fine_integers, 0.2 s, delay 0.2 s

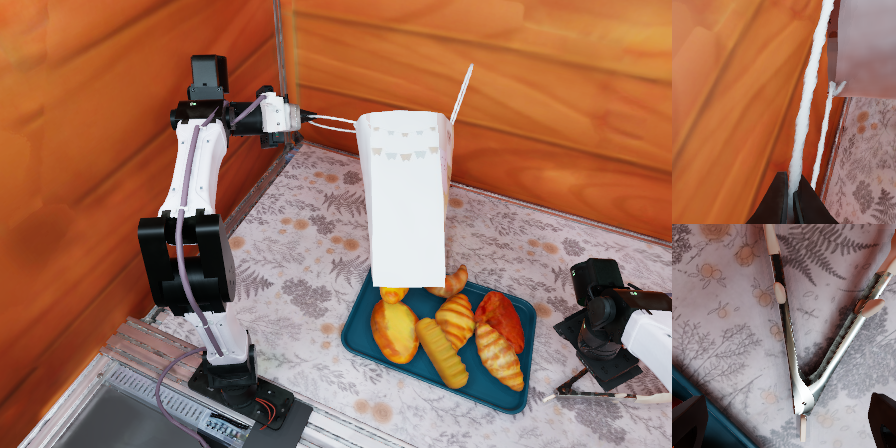R 280 -272 116, 28 -27 -92, -70 -71 0, 78. L 384 330 389, 67 -71 -19, -56 -33 -76, 4. Camera -215 24 849, 61 26 -75, 40 -92 1
27986,-27179,11575,27249,-11142,5491,7821,38353,33005,38907,-15804,17933,-19691,411

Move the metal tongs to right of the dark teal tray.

25223,-26222,11211,25328,-12963,6163,7688,45124,35656,39981,-12700,17452,-19588,0
